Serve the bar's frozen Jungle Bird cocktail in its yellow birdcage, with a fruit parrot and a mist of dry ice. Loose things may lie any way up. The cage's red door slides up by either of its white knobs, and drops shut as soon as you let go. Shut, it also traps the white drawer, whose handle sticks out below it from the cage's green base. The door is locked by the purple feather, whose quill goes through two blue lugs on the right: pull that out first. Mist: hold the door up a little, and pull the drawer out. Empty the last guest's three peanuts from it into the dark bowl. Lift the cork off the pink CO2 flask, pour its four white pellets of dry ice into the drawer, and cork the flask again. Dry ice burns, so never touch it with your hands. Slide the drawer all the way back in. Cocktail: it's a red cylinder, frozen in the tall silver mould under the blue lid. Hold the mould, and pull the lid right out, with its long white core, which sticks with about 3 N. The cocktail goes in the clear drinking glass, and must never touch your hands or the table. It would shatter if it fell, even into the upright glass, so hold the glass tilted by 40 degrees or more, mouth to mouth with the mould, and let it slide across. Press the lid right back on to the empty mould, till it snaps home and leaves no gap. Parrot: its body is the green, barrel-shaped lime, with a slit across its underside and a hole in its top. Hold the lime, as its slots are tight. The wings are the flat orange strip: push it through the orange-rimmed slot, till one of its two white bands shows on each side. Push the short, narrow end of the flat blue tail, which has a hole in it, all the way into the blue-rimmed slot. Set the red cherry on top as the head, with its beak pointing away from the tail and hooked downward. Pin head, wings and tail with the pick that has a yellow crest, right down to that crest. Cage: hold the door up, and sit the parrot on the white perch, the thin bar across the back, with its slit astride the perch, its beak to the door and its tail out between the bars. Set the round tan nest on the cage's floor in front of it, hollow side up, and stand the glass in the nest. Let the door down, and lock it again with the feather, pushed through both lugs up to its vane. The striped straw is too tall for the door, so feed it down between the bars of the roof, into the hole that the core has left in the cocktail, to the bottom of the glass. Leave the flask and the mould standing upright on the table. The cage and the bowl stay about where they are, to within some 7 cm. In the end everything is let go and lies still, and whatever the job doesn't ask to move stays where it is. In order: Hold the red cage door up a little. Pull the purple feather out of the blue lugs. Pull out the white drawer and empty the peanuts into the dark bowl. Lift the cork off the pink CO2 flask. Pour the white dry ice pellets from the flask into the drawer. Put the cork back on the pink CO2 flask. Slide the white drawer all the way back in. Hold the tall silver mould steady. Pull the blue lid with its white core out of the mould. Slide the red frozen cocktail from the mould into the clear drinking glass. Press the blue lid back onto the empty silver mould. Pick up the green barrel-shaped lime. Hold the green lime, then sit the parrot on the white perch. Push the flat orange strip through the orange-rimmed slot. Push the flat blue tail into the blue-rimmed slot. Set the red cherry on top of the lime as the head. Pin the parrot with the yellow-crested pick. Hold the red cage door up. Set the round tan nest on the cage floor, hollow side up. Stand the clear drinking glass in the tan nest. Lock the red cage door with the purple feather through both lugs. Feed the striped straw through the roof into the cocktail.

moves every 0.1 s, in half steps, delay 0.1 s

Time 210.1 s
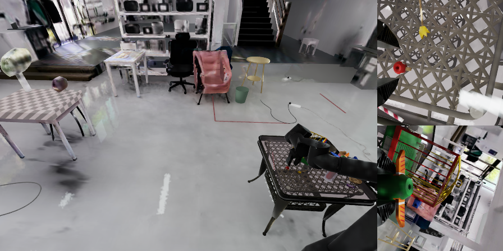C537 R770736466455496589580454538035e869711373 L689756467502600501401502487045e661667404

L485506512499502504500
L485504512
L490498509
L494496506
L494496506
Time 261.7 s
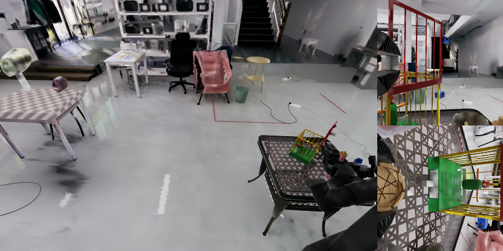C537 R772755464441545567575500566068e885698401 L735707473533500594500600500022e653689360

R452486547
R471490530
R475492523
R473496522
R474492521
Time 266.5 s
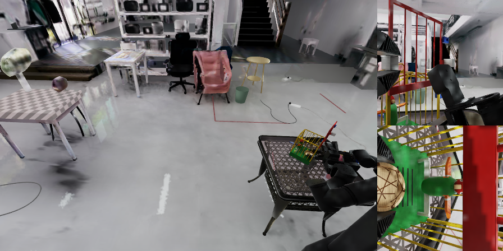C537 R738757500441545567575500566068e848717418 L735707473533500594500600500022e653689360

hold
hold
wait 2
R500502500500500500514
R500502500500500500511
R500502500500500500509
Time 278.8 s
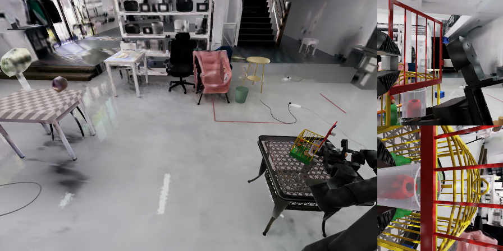C537 R742743496439535571575500566055e850721406 L735707473533500594500600500022e653689360

R482496521
R489496513
R494504504
R499510502
R499512502
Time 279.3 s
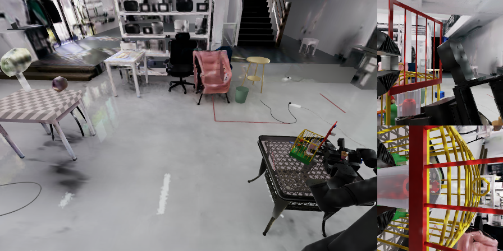C537 R739744499439535571575499566055e847721408 L735707473533500594500600500022e653689360

R500512500
R499508497
R499510497
R498512499
R500510500
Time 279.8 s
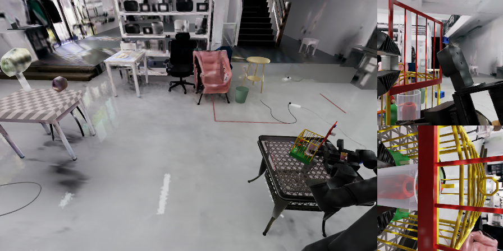C537 R739746500439535571575499566055e846721408 L735707473533500594500600500022e653689360

hold
hold
hold
hold
R499502497500500500517
R499502497500500500517
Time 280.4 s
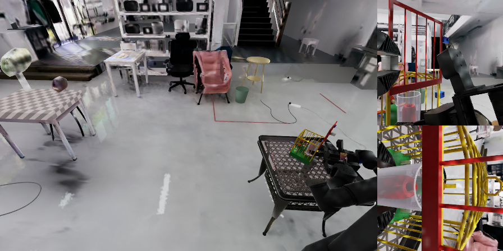C537 R739747500438534571575499566056e846721408 L735707473533500594500600500022e653689360

R501502498500500500514
R501504498500500500506
R501504498
R501506498
R501504498
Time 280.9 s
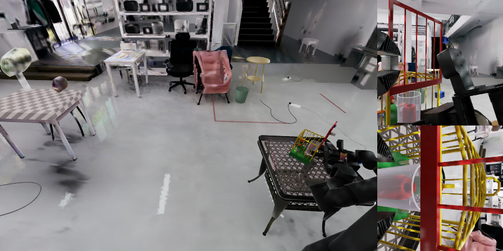C537 R739746500438534571575499566070e847721407 L735707473533500594500600500022e653689360

R501504498
R511504487
R521504476
R527506471
R527504471
R537498460
R545492450
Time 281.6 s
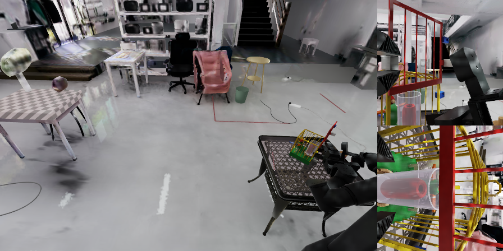C537 R744746493438534571575499566070e852720403 L735707473533500594500600500022e653690360

R539492454
R537500449497498497500 L500526500
R541508442494496494500 L500550500
R542512438494496494500 L498564499
R540512440494496494489e541478455 L498564499
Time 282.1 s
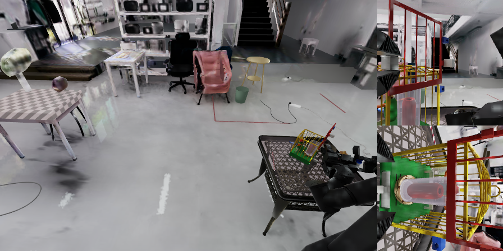C537 R754746480438537569574499567070e865716394 L735713473533499594501600501022e655691361

R537516437492496493489e538476456 L498562499
R539516437492496493491 L498562499
R528512457496496494500 L500544500
R526512456496498494480 L500544500
R533514446494498494480 L498552499
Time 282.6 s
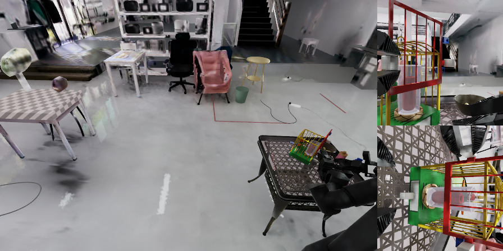C537 R763749465438544565572499570055e875708386 L735728473533499594500600500022e658696361

R537518437492496493485 L499560497
R525512458495496496495 L499542497
R525512458495496496500 L500540500
R533514446494496494500e529464472 L500548500
R539518435493496491500e532458469 L501554498
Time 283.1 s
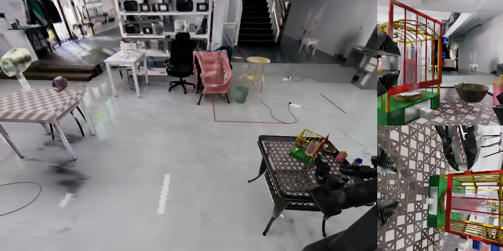C537 R770752452438550560569499572041e884700381 L735739473533499594500600501022e661700362

R526512456494498494500 L499538497
R525512458496498494500 L499524497
R533514446494496494500 L501522498
R537518437492494493500 L501522498
R528512457496496494500 L499516497e507508492
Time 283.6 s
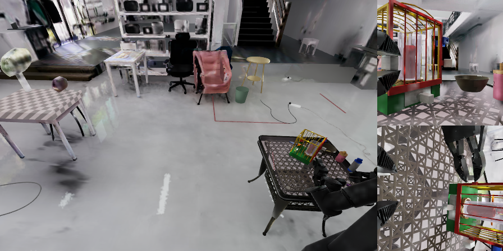C537 R777755440438556556567500574041e890692377 L735745473533499594500600501022e663702363

R523512464496498494500 L499510497e503506491
R520510467495498496500 L501506498
R517508468495498496500
R517506474
R514506479499498497500
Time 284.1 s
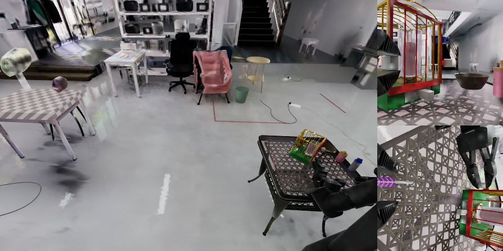C537 R782757431439559553566500575041e894684377 L734747473533499594500600500022e664704362

R512508483
R511506487499498497500e503490492
R511506487
R508506488497500497500
R508506488
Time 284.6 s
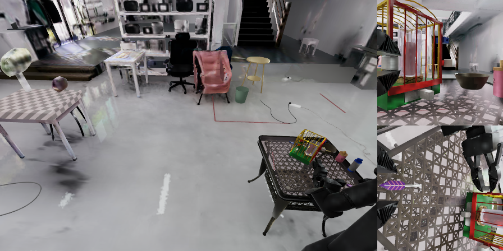C537 R784758427439561551565500576041e895681376 L734747473533500594500600500022e664704362

R508502490
R506502494
R503504497
hold
hold
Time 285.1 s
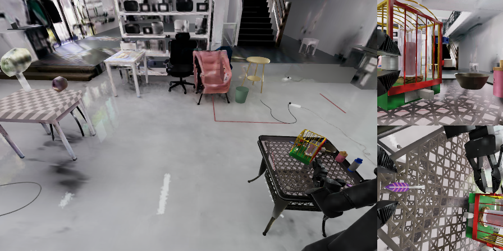C537 R785758425440561551565500576041e895681376 L734747473533500594500600500022e664704362

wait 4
R488512511
R476520519
R476518521
R481514519
R485512514
R485510512
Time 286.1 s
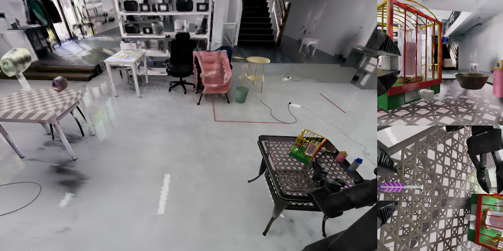C537 R781763429440562551565500576041e891688374 L734747473533500594500600500022e664704362

R489510509
R494504506
R494504504
R492506506
R491506507
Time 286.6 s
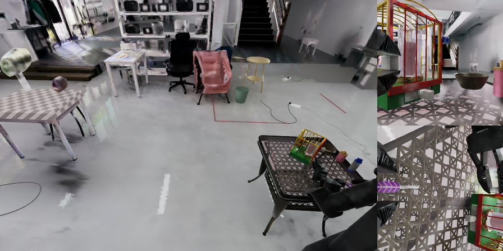C537 R779765431440562551565500576041e889691374 L734747473533500594500600500022e664704362

R493506508
R494504504
R497502501500500500460
R498500499500500500460
R500500500500500500471
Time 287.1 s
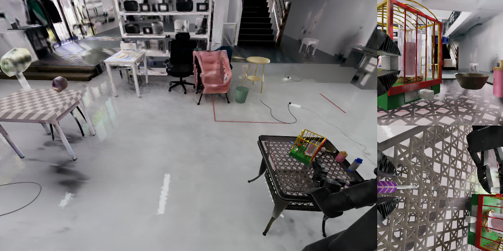C537 R778766432440562551565500576023e888693374 L734747473533500594500600500022e664704362

R500500500500500500484
R500500500500500500484
R499500502500500500484
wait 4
R500482500
R499464502
R500452523
R502450543500502500490
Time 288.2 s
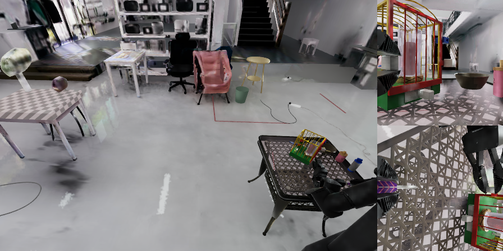C537 R778762433440562551565500576017e888693375 L734747473533500594500600500022e664704362

R502452560502504501490
R500456568504506501490
R501460566504506501490
R501458566
R502458568502504501490
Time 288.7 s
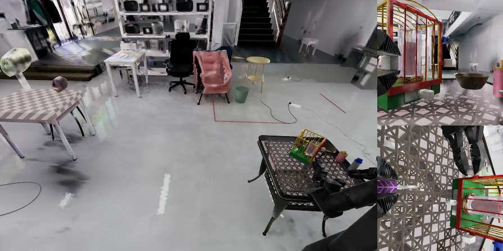C537 R778751448442563552568501574017e887696380 L734747473533500594500600500022e664704362

R502458568504506501490e475534517
R501456570504506499490e470536519
R502458568502506501490
R501456570504506501490
R504460567504506501490
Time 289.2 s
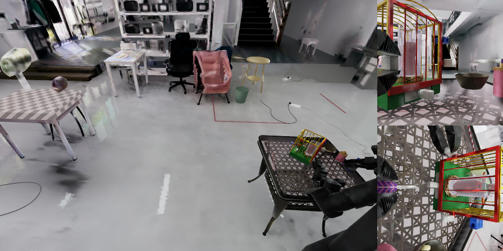C537 R778743462444563554570501571017e881704386 L734747473533500594500600500022e664704362

R503458571504506501490
R504462567503506499490
R503462565503506499490
R501466558
R502470549504504501490
